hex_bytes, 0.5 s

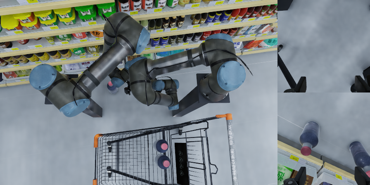R 75 1578 449, -24 93 28, -76 0 -65, 79. L -29 1495 365, 4 95 -31, 74 17 64, 79. Camera 474, 1 97 23, 100 -1 0

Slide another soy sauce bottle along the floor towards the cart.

729557CD778D82B6E81A3AAAA2AD3163B78B76E1B7
